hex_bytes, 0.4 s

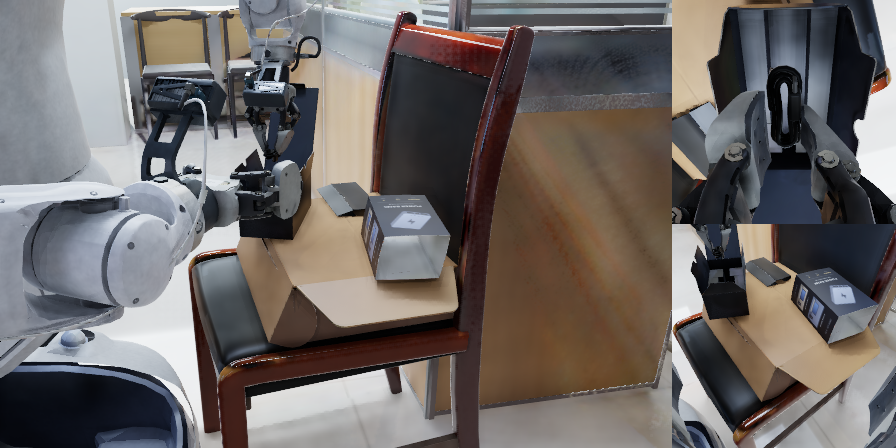R -100 216 673, 36 3 93, 93 0 -36, 126. L -113 290 1049, -3 97 -24, -99 0 13, 19. Camera 532, 0 38 93, 100 1 0

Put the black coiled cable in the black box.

8008008008008008000007A47F09667F665B80EEFF
